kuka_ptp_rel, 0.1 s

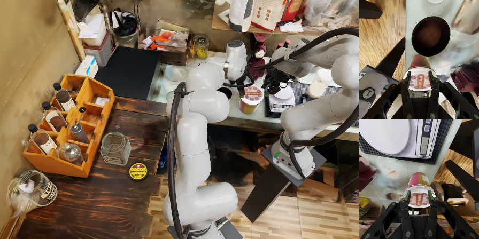R joints -22 -27 -13 -169 21 142 77, 297 -431 149, 18 26 -95, -82 57 0, 50. L joints -24 44 -40 -88 15 128 -116, 374 -321 147, -16 -20 -97, 82 -57 -1, 50. Camera -187 540 1253, 46 -36 -82, -61 -79 0

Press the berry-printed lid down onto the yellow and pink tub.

R: PTP_REL {A1 0.01, A2 0.79, A3 -0.33, A4 0.02, A5 0.19, A6 0.50, A7 -0.51}
L: PTP_REL {A1 0.14, A2 0.12, A3 0.08, A4 -0.22, A5 0.06, A6 0.33, A7 0.10}
L: GRIP(50.1)
